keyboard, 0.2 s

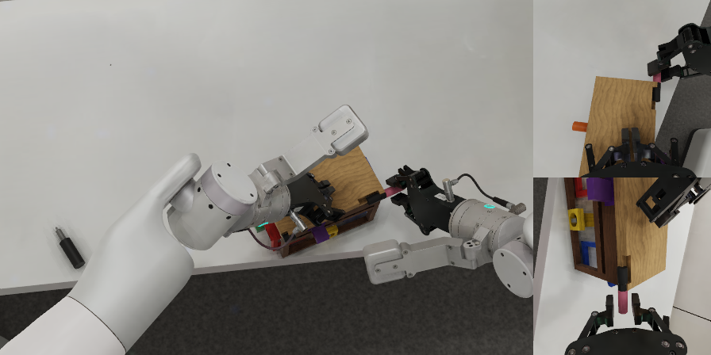R 182 951 378, -44 70 56, -31 -71 64, 21. L 76 926 370, 52 76 39, 58 1 -81, 3. Camera 1060, 0 92 39, 100 0 0

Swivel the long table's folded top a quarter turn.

R> d7 r11 s9 L> a18 r8 k1 q2 j1
